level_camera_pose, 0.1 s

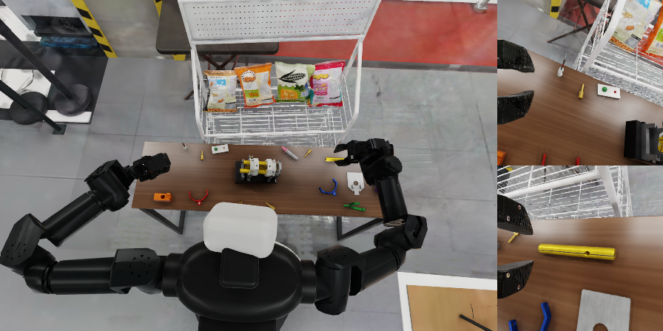R 378 1238 499, -32 92 21, 3 23 -97, 37. L -340 1139 439, 24 83 51, 33 42 -85, 25. Camera 1327, -1 94 35, 100 1 0
R594809375468592521503523403037 L415785360524583551533542415025

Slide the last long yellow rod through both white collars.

R594811375467592520500522402036 L415785360524583551533542415026
